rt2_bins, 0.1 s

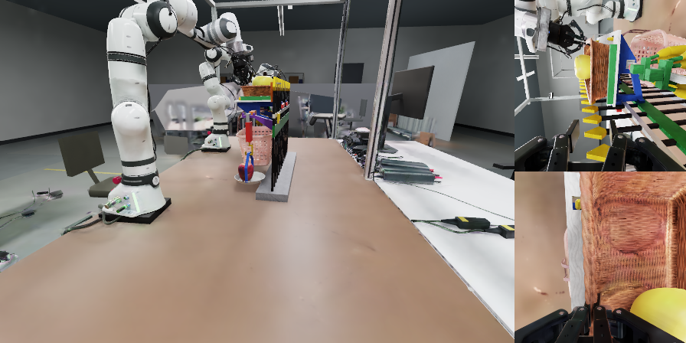R 302 14 460, 23 1 -97, 97 -6 23, 5. L 434 381 498, 11 -97 -21, -2 21 -98, 43. Camera 556 -1301 454, -14 94 -32, 99 14 0

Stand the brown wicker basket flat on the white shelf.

0 128 128 128 128 128 128 254 128 128 128 128 128 128 128
